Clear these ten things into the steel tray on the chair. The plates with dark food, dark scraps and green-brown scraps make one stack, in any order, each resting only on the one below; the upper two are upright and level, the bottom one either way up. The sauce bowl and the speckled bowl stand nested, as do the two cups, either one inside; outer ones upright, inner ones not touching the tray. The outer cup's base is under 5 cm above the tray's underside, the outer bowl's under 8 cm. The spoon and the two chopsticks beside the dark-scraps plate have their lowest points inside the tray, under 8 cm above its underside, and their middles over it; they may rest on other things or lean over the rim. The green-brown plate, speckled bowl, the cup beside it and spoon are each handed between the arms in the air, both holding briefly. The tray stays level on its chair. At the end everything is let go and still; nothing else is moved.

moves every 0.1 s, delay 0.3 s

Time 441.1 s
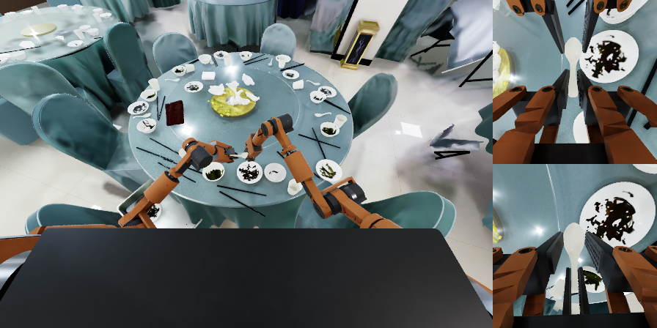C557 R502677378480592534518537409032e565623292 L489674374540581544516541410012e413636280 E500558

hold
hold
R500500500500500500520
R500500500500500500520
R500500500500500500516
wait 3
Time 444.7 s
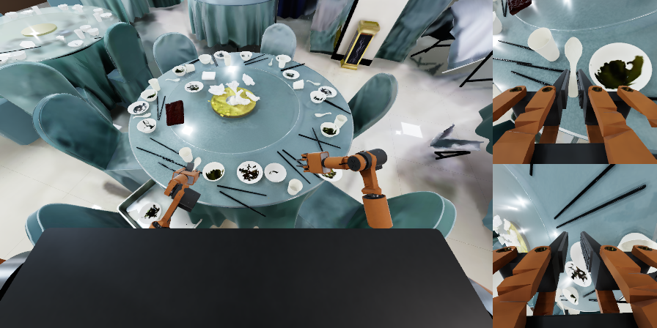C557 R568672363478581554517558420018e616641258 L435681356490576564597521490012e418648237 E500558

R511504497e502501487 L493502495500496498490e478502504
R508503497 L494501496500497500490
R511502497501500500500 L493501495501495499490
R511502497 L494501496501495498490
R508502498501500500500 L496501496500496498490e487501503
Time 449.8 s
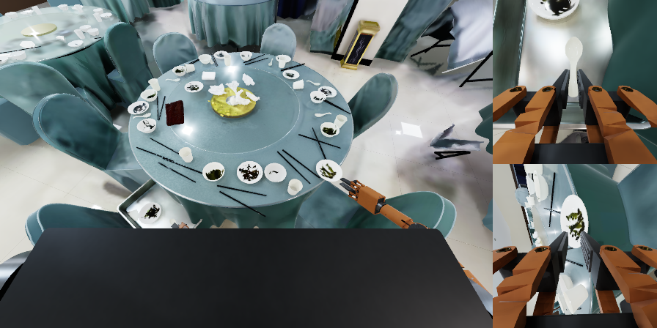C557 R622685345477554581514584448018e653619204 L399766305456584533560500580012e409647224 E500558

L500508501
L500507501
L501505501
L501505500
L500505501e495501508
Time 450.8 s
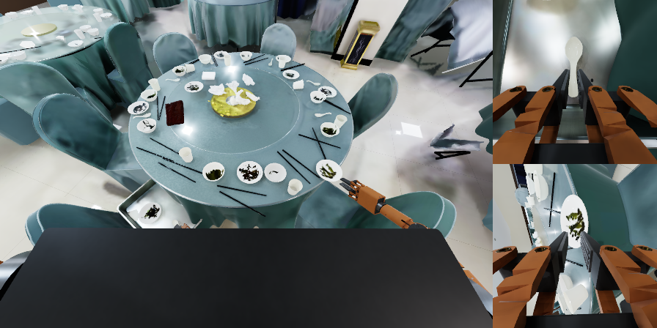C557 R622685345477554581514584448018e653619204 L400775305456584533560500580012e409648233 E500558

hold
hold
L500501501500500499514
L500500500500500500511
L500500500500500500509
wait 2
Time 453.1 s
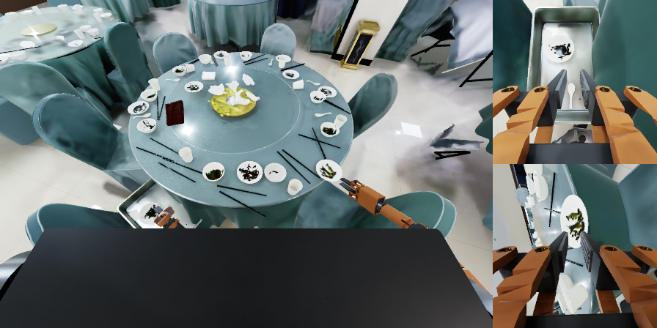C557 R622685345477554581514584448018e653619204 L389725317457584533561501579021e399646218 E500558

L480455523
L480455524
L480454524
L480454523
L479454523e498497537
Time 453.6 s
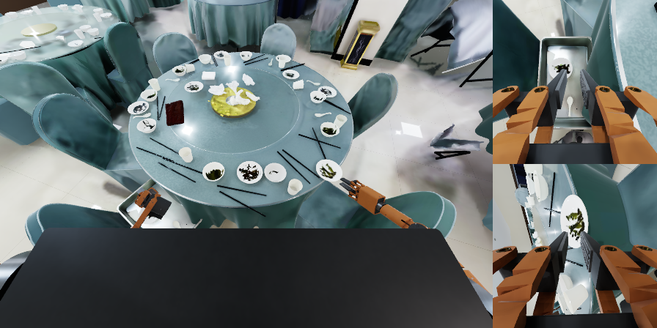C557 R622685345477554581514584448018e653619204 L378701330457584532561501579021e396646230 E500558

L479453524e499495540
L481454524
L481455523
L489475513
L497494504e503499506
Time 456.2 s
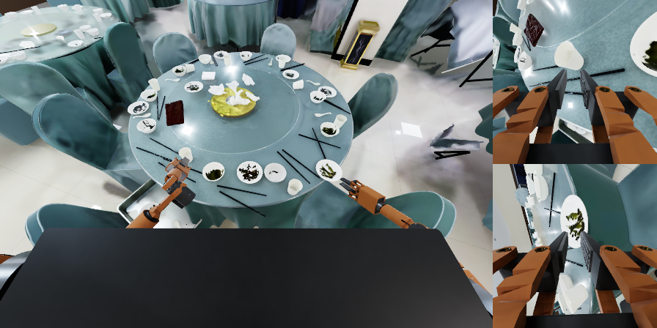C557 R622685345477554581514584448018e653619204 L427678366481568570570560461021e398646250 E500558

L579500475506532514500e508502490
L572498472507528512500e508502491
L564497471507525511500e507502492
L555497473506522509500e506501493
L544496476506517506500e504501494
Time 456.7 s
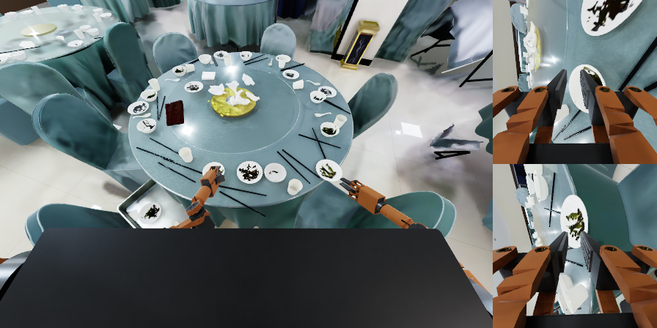C557 R622685345477554581514584448018e653619204 L472679356512560579511578439021e403648244 E500558

L530497482505512504500e503501495
L517499490502507503500e502501497
L506499496e502500499
hold
hold
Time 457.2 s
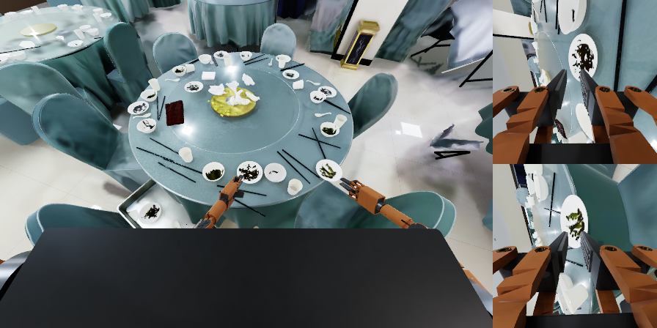C557 R622685345477554581514584448018e653619205 L497677343531555578481584449021e405648241 E500558

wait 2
R501514506 L500515501
R501527512499501499500 L501529502
R500524515 L503532505e513501480
R497519515 L504531509e520501478
R497514514 L506527511
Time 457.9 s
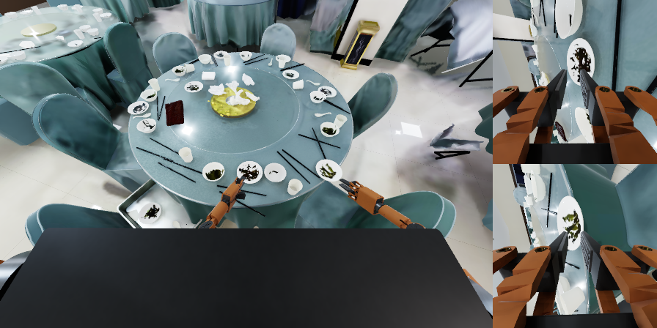C557 R623690347478555581515584447018e653621206 L498681343532555578480584449021e406648240 E500558

R496510513 L506522514
R498505508 L506515514e515499501
R499501503 L505510513e515499499
L503505508
L502502504
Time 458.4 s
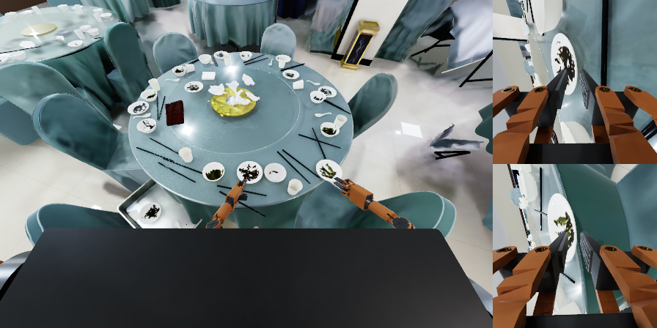C557 R622698353478555580515583447018e649627213 L500696349531555577479584449021e412648237 E500558

L501501502
hold
R499500500500500500481 L500500500501500499479
R500500500500500500481 L500500500501500499479
R500501500500500500491 L499500501500500500490
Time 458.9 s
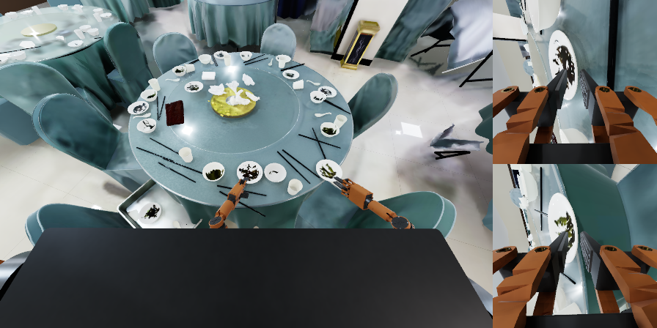C557 R622698354478555581515583447018e648627214 L502699351531555577479584449021e416648237 E500558

hold
hold
hold
hold
hold
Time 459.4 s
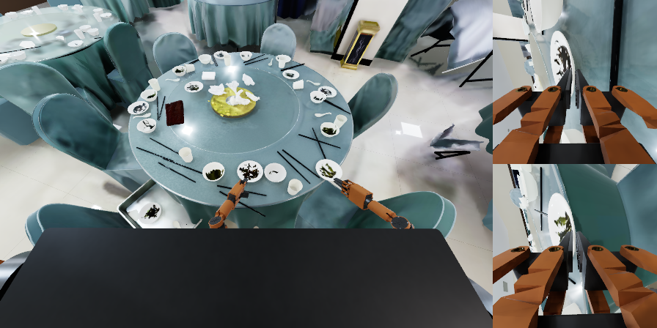C557 R622698354478555581515583447004e648627214 L502698352532554578480584450005e416648237 E500558

R500494500 L500494500
R500488500 L500488500
R500479500 L500480499
R501471501 L500471500
R501469501 L501469500e507500496
R501468501 L501468500e510500494
R501482500 L500483500
R501496500 L500497500
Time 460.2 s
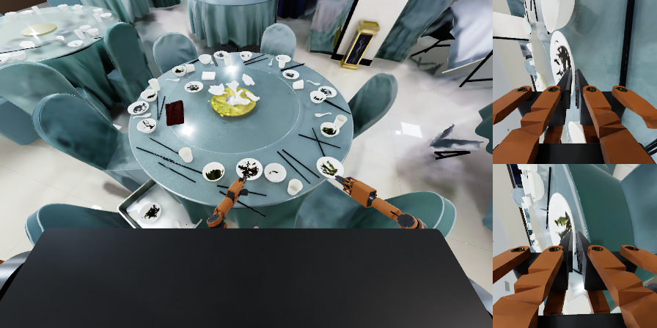C557 R620689354478555580514583446004e650625212 L501689352531555578479584449005e416648237 E500558

hold
hold
hold
hold
R490499502500498500496 L486499495500496500496
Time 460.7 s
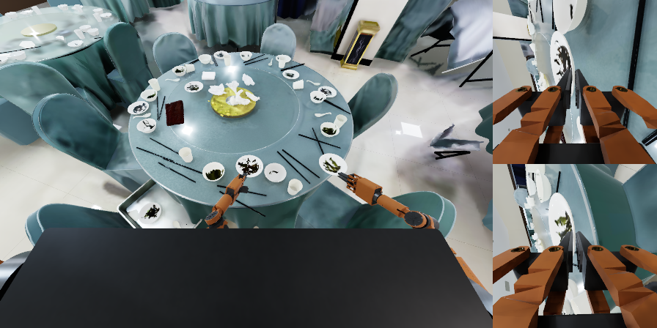C557 R621683353478556580514583446004e651624211 L501683351531555577479583449005e417648235 E500558

R481498504500496500496 L471498491500493500496
R478498505501496500496 L468498489500493501496
R478498505501496500496 L467499490501493501496
R477499505500496501496 L467499490501492500496
R478499505500496501496 L467498489500492500496e498497472
R478498505500496500496 L467499488500492500496e498497473
R477498505500496500496 L467499488500492500496
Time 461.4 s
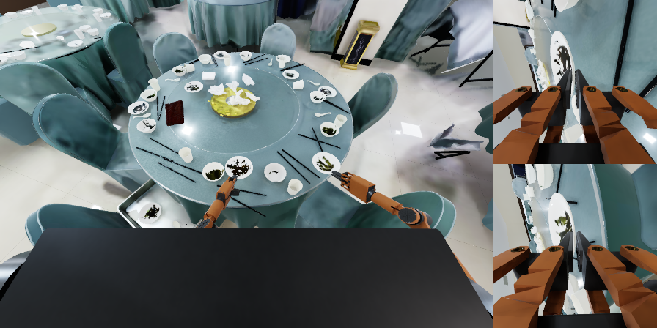C557 R612682355473555579518583448004e650626214 L487681347521554581485584448005e414648226 E500558

R477498505501496500496 L468499489500493501496
R478498505501496500496 L468500489500492501496
R478499505500496500496 L467500488501491500496
R478498505500496500496 L468500488501492500496
R478498504500496500496 L468500488500492501496
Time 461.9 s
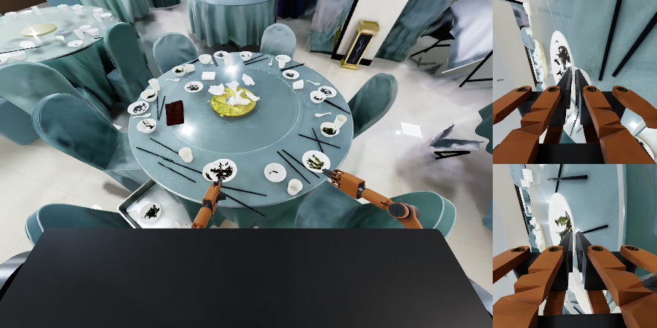C557 R600681358467555577522584450004e646630219 L469680341509554584493584447005e412646213 E500558

R477499505500495500496 L467500488500491501496
R477499505500495501496 L468500488500491500496
R478498505501496501496e489508509 L468501488501491500496e492496488
R478499505501496500496e488508509 L468502487501491501496e490496488
R477499504500496500496 L468501487500492501496
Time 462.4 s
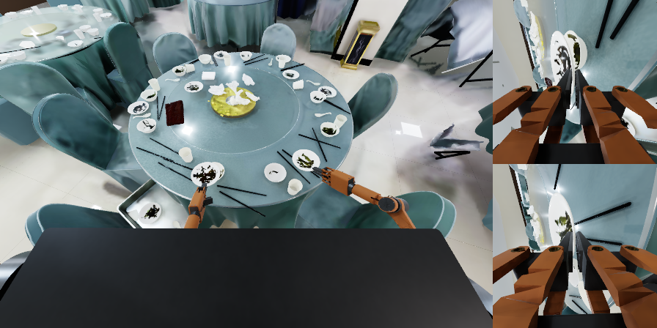C557 R588681360460555574526584452004e643633225 L451680335494553585502585447005e410643203 E500558

R477498504500496500496 L468502487500491500496
R477499505500495501496 L468503487500490501496
R478499505500495501496 L469503487500490501496
R478498505500496500496 L469503486501490500496
R477498505501496500496 L468504485501489501496
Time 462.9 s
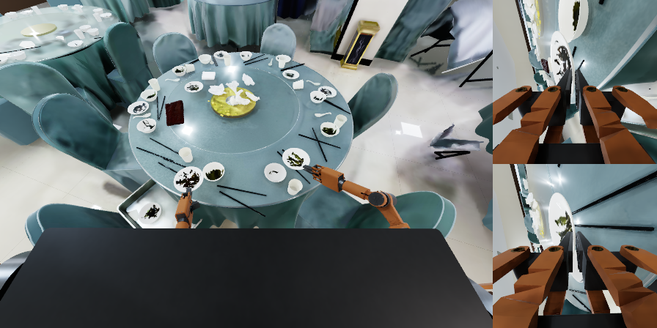C557 R574680362453554570530584455004e638636231 L432681327478552582511585449005e408640195 E500558

R478499505501496500496 L469505485500489501496
R478499504500495500496 L469507487500489500496e497499497
R478498504500495500496 L468510488501489500496e496500500
R478498505500496501496 L469510489501489501496
R477499505500496501496 L470513491500488501496
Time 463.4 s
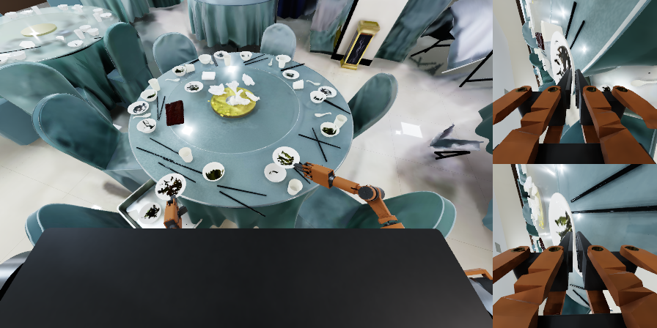C557 R564680365448554567533584458004e634638237 L417683320463551577521586453005e409638190 E500558

R477499505500496500496 L471516493500488501496
R478499505501495500496 L471516493500489501496e499505509
R478498505501495500496 L472518495499493499496e489504508
R477498504500496501496e485504512 L474521498498496498496
R477498504500496501496e484504512 L474522498498497498496
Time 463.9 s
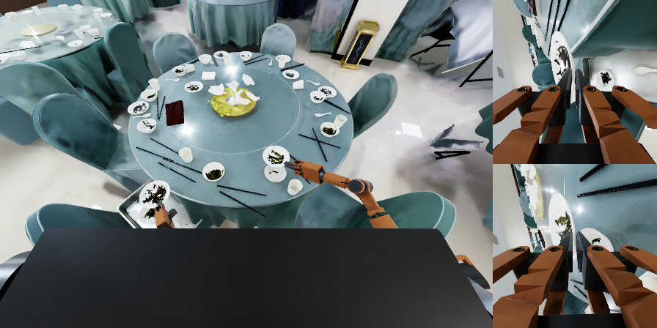C557 R552679367443554562536584461004e629640244 L400690315446550568530586460005e410638191 E500558

R477499504500496500496 L476523500498498498496
R477499505500495500496 L477525501497498498496
R478499505500495500496 L477525502497498497496
R478499505500496500496 L479526503498499497496
R477499505501496501496 L480527504498499498496
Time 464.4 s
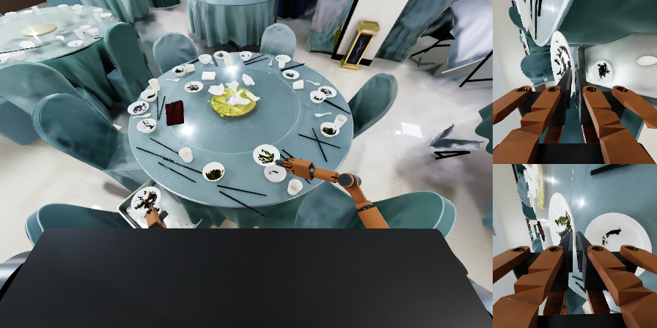C557 R540679369438553557539585464004e623642251 L386702314443555561537584460005e403639194 E500558

R477499504501495501496 L480527505497498498496
R477499504500496500496 L481527506497498498496
R477499505500496500496 L481527506498499498496
R477499504500496500496 L482527506498499498496
R477499505500497500496 L481527506498498498496
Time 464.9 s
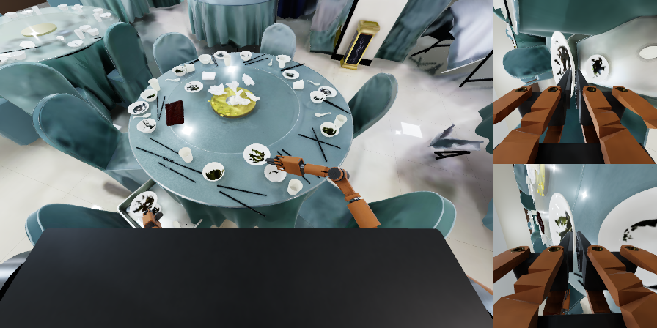C557 R528679371433553552542585468004e617642258 L375717315444561556542580456005e397641200 E500558

R477500505500497501496 L481528506498498498496
R477500504500497501496 L482527506498499498496
R477500504500497500496 L482527506498499498496
R477500504500496500496 L481528506497498498496
R477499504501496500496 L481527506497498498496
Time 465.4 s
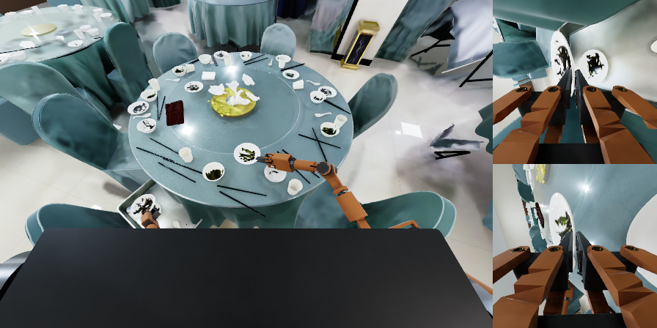C557 R516679374429553547544585471004e610641266 L365732318445565552547576455005e392643209 E500558

R477499505500497500496e480499509 L485528505498499498496
R477500505500497501496e480498510 L488531504498499498496
R478499504500497501496 L489529504498499498496
R487500502 L493516504
R486500502501498500496 L498511502
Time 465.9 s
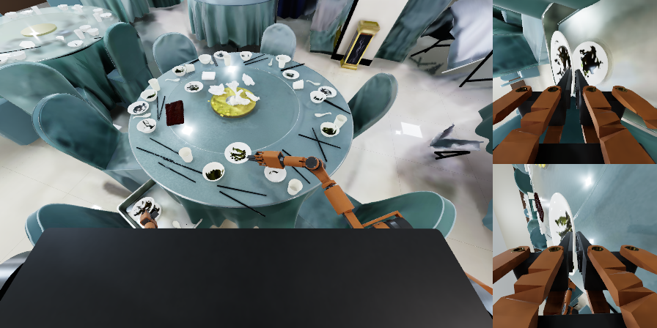C557 R504679376427552543546585474004e601640272 L356748321447570548551572453005e388644219 E500558

R483501503501497500496 L499513499499500499496
R483499504 L499510501
R486499503500498500496 L499509500
R491500501 L499506500
R493500501 L500502500
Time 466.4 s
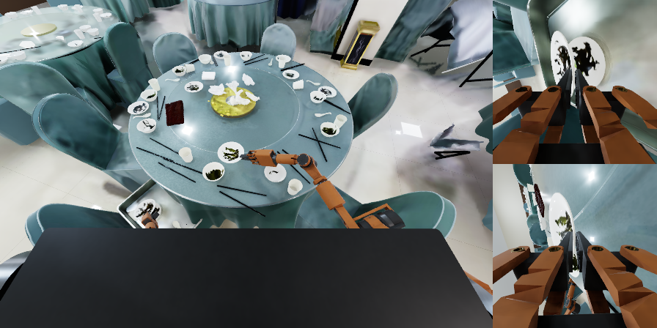C557 R495680378425552540546585477004e595638276 L354757322448572546553570452005e388645227 E500558

R493500501
R493499501500499501496
R494500501
R495500501500499500496
R494500501
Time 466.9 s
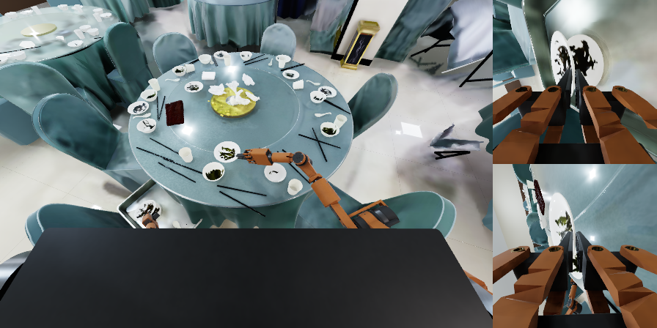C557 R490680378424552539547585478004e592637279 L353760321448572546553569451005e388645229 E500558

R494500501
R496500500
hold
hold
hold
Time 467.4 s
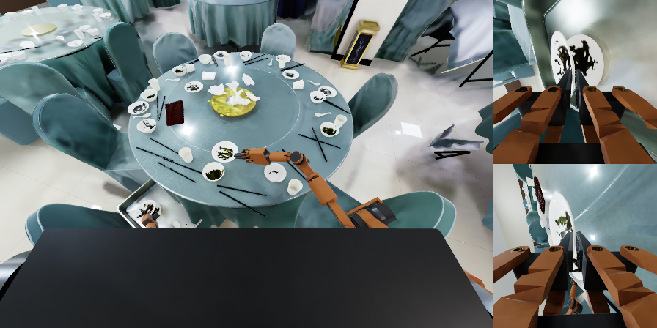C557 R488680379423552538547586478004e590636280 L353760321448572546553569451005e388645229 E500558

hold
L499511500
L500522501499501500496
L501517502
L500509502
L500505501
hold
L501503500500500499516
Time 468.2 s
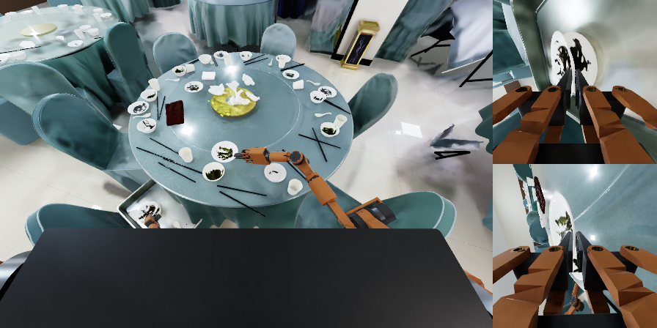C557 R488680379423552538547586478004e590636280 L353766321448572546553569451005e389645235 E500558

L501506499500500499516
L501507499500500500513
L500506500
L501506500
L501506500
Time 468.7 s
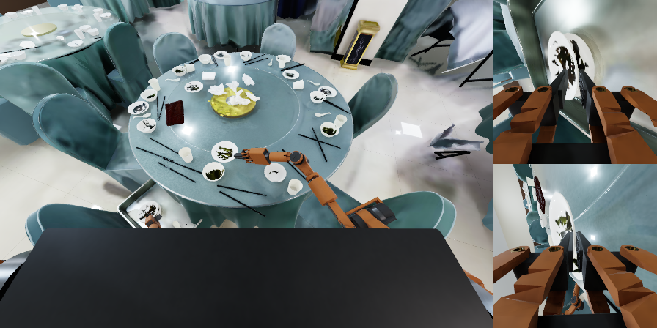C557 R488680379423552538547586478004e590636280 L353768321449573546553569451018e389645238 E500558

L510499492
L518492484
L514473485
L508454491
L508449496498499497509
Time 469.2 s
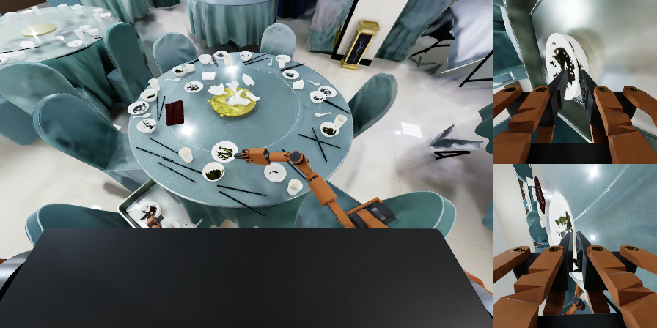C557 R488680379423552538547586478004e590636280 L358769319449572546552569450019e391645235 E500558

L509450501495500495509
L511450507495500493507
L513451509494501492500
L513451510494501492500e477495505
L513450511494501492500
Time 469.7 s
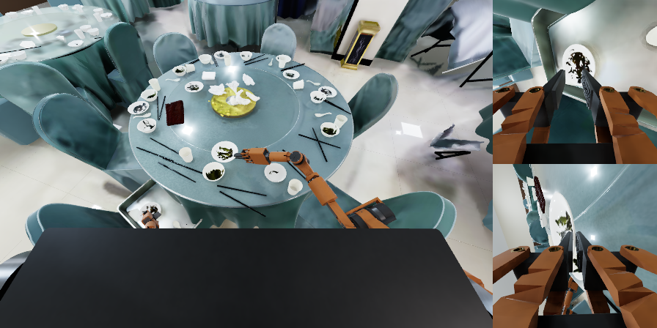C557 R488680379423552538547586478004e590636280 L362744319452577543554564446026e389644217 E500558

L512449512494502493500
L513449512494502493500
L513449512494502493500
L513449513494502493500
L513448513494502493500
